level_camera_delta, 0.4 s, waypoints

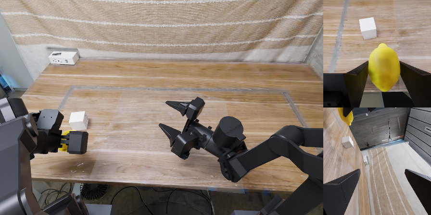R 9 432 393, -83 -13 55, 24 -96 14, 86. L -301 502 351, 4 81 59, 100 0 -7, 50. Camera 614, -1 71 70, 100 1 0

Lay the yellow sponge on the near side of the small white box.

R500500500500500500501 L466540500502485499488
